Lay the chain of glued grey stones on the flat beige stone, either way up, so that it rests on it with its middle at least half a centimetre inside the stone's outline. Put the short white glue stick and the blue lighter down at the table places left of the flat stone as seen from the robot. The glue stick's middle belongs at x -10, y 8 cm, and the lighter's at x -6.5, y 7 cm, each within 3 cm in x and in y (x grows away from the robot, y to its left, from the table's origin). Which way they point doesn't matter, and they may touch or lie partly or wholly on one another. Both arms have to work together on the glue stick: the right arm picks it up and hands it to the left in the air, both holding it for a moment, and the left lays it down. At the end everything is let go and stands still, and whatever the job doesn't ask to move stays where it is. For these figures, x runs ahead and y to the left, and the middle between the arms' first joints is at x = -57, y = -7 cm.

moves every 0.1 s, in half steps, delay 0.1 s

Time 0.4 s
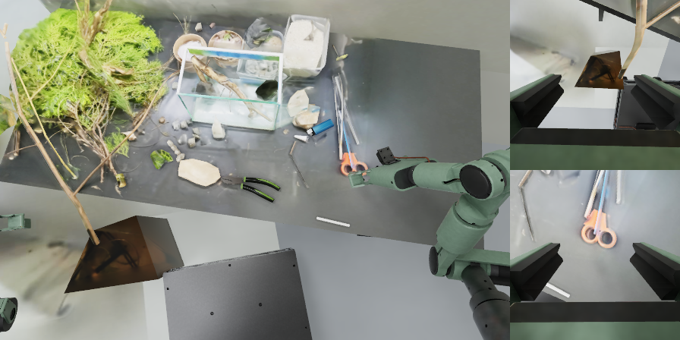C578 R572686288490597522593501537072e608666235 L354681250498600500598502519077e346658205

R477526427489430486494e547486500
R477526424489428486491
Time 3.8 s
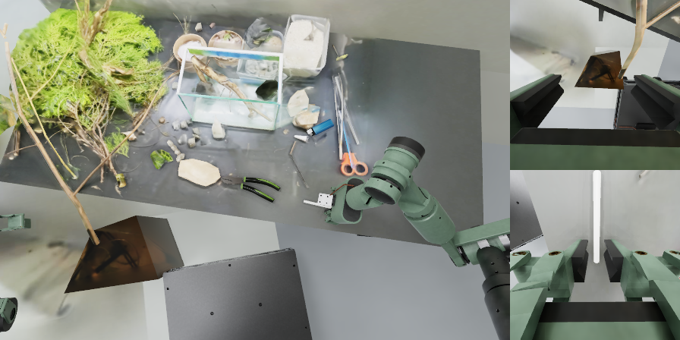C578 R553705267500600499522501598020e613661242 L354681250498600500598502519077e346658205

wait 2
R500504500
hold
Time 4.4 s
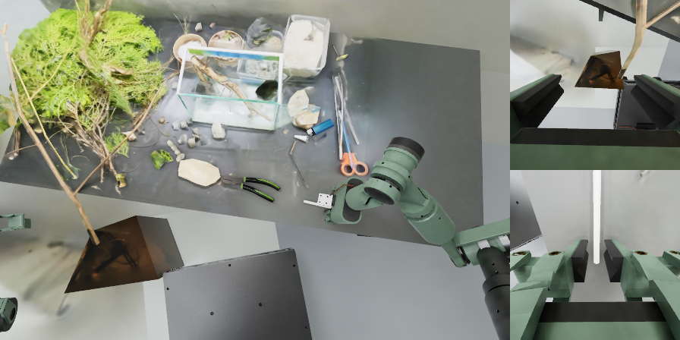C578 R554706267500600499521501598020e614661242 L354681250498600500598502519077e346658205

hold
R500500500
hold
R500498500
hold
R501496498
hold
R499498502500500500492
R500498500500500500492
R500498500500500500483
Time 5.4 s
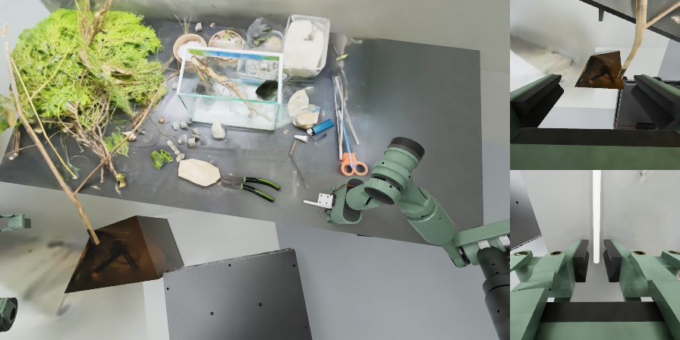C578 R554706267500600499522501598014e614661242 L354681250498600500598502519077e346658205

R500500500500500500490 Le487496497
Le487496497
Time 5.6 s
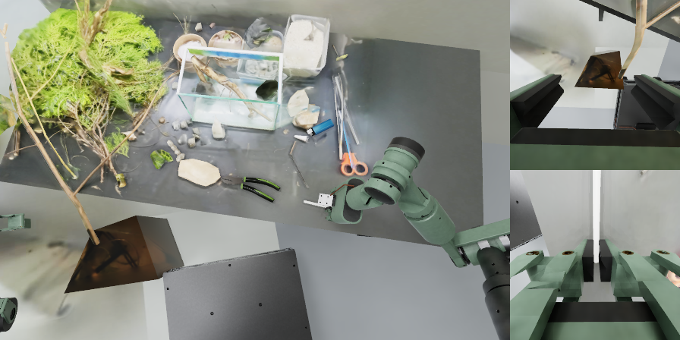C578 R554706267500600499522501598006e614661242 L354681250498600500598502519077e346658205

R500500500500500500495
R500498500500500500495
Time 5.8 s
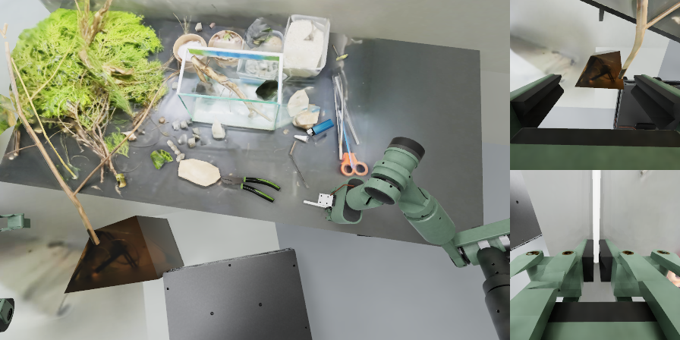C578 R554706267500600499522501598006e614661242 L353681251498600500598502519077e345657205

R497486500 L516498505501498496500
R496474499 L532496508502498494500
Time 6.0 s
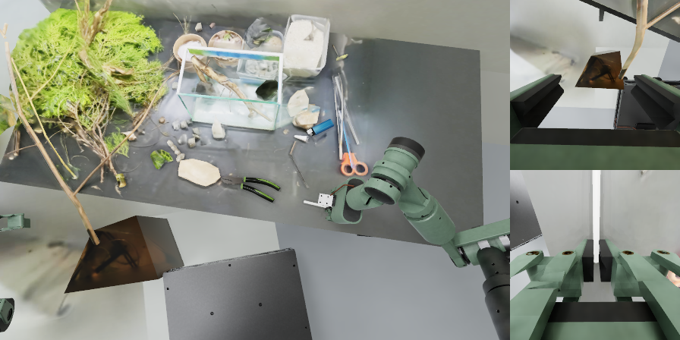C578 R554705267500600499522501598006e613661242 L354681251499600500598501519077e345657205

R479446501497504503495 L561494517504498488494
R462422500493508505495 L585492523507496482494e523500516
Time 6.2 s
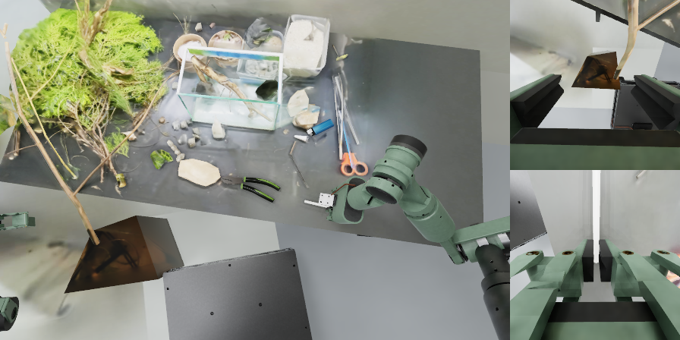C578 R553701266500600498523501597006e611661245 L358681252501600501598498520077e348658207

R426432502487518513495 L605488529508494478490e527500517
R399446503480528518495 L615486530507494475495
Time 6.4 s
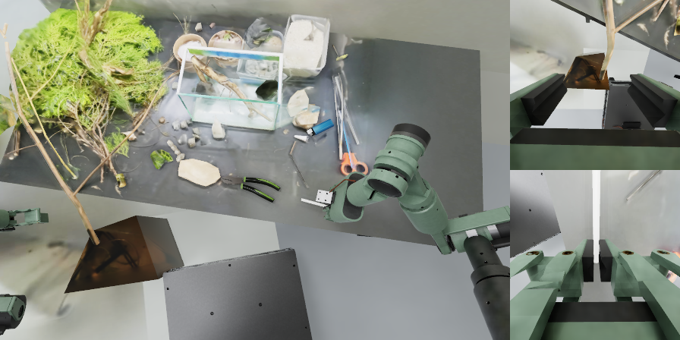C578 R548693266497600495527505596006e603660249 L368680254509600504597490523070e352658208

R384462503476532519495e414492526 L621486532507494475492
R379474502475534521495e427496513 L621486532507494475495
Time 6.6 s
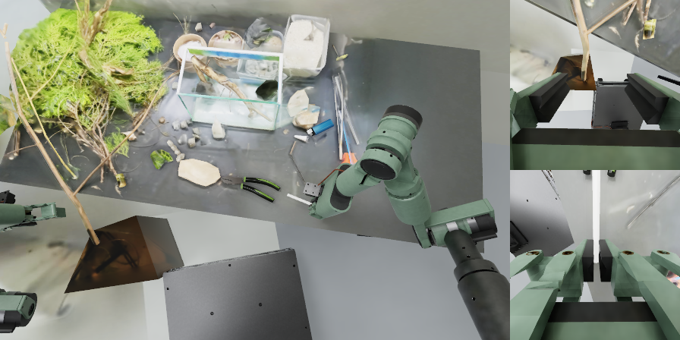C578 R536688267489599488538515591006e593659252 L381679258518598507595481525065e358659210

R381478503474534523495 L621486532507494475492e545506505
R378478504474534523495 L620486533507494475500e538508500
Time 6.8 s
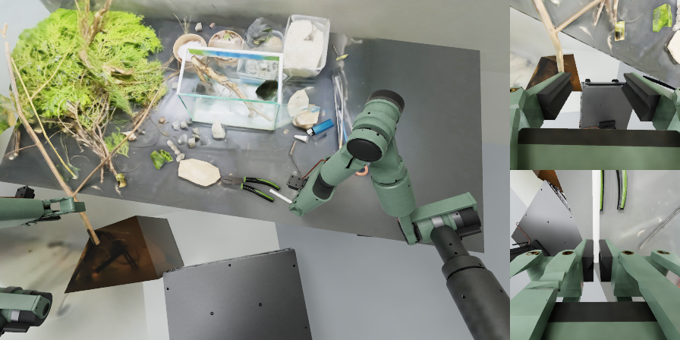C578 R524686267480596480548527583006e585659253 L394677261527596510592471527060e365660212

R379478502474534523495 L618486532509494476492
R379478502474536523495 L620486531507492475494
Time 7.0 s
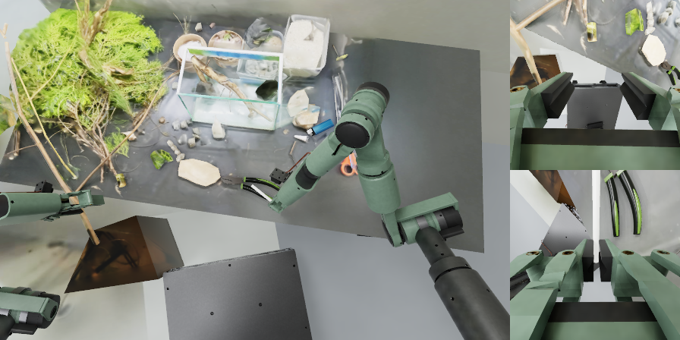C578 R510684267468591474556540573006e577660251 L407675265535592514588462528055e370661212

R379478502472536521495 L620486531507492475492
R381478503474534523495 L621486532507494475500
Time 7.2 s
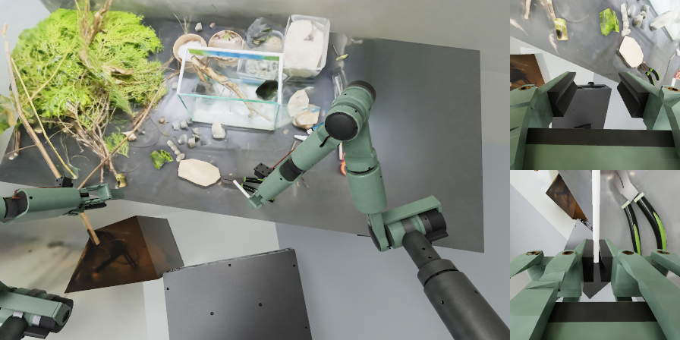C578 R497681268457585470562552559006e570660249 L420674269544588519583453529050e377662211

R392480502476532519495 L622484530509494474492e525510482
R403482501479528516495 L621484529509492474495e514512480
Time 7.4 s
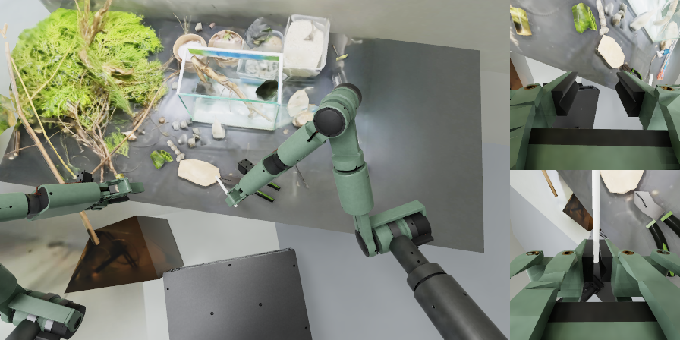C578 R484679268446579469564562546006e564661246 L433672273551583523577444529045e382664209

R433486502486518511495 L608488526508494478493
R460492501491512508495 L595490523505494481500
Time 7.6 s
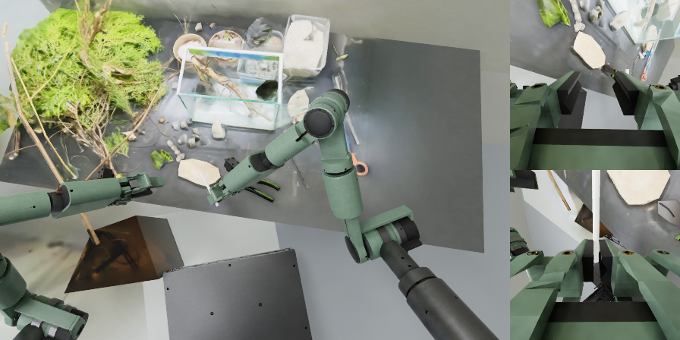C578 R475677269439573469564568535006e559661243 L445670276558577527571436529040e384665207

R480496499496506505495 L568492514503496487500e494502495
R496500499 L545494508502498491500e467500502
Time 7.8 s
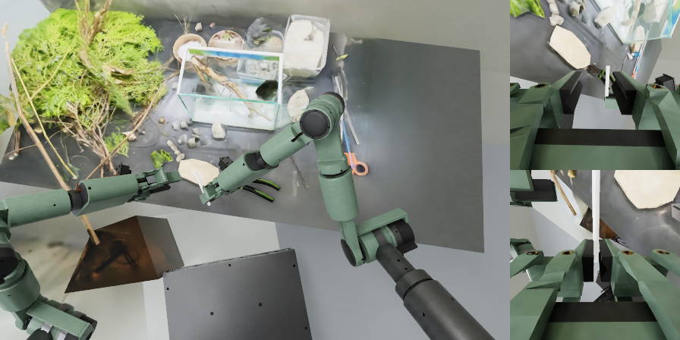C578 R472676269436571470564571531006e557661242 L455669279562573530566431530037e387665205

L520500504
L506502499
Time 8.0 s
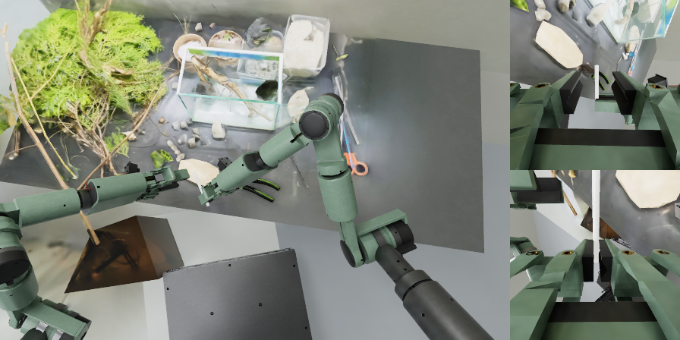C578 R471676269436571469564571530006e557662241 L458669280563571531565429529037e385665206

L501500498
hold
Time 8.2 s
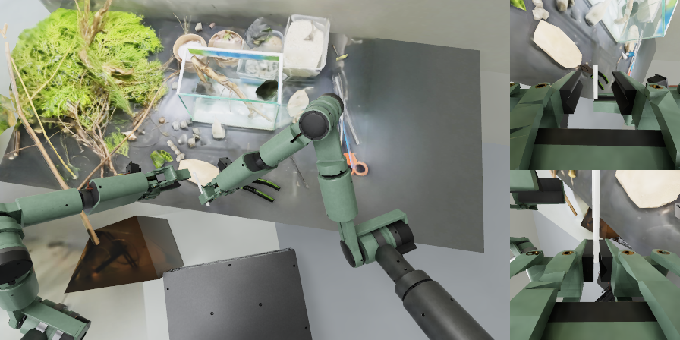C578 R471676269436571469564571530006e557662241 L459669280564571531564429529037e385665205

hold
L510510500498500499493
L515520504498500499493
L522528508498500499488e470500499
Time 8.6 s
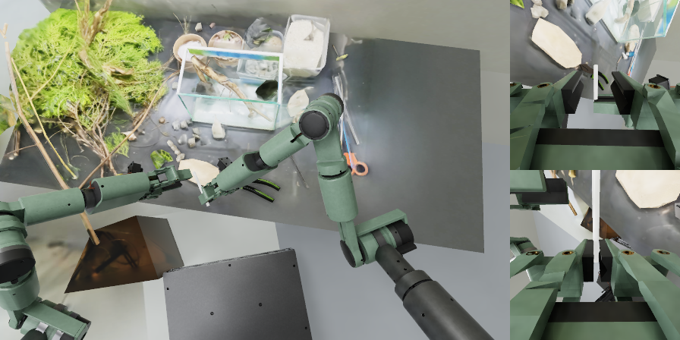C578 R471676269436571469564571530006e557662241 L460670280564571530564429530032e384665205

L528534510498500499494e463498501
L519530508500502500495
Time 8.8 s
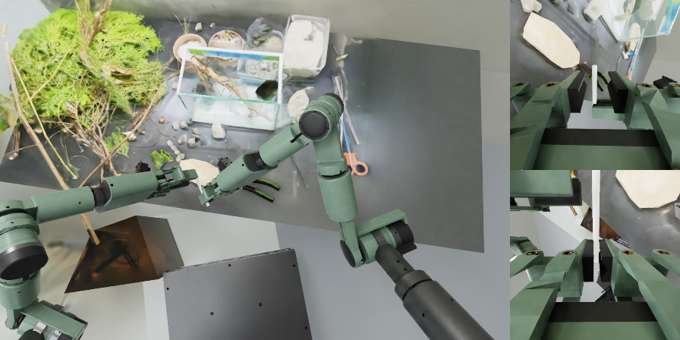C578 R471676269436571469564571530006e557662241 L463673281564570530564429530024e382666205

L515522507
L510508503500500500479e483496505
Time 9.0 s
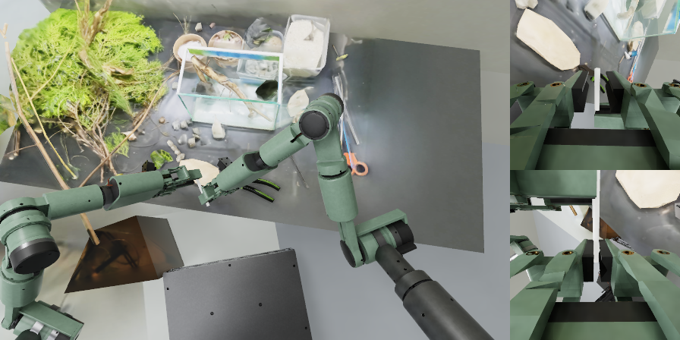C578 R471676269436571469564571530006e557662241 L465676282564570530564429530022e381665205

L503502500500500500479e481496505
L497502500500500500490
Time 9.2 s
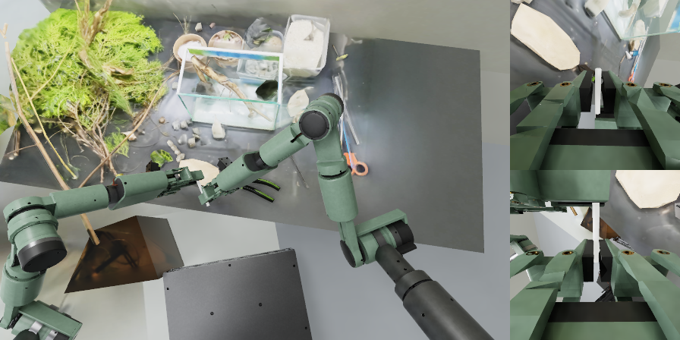C578 R471676269436570469564571530006e557662241 L466677282564571530564429530008e380665205

L498500499500500500495
L498500499500500500495
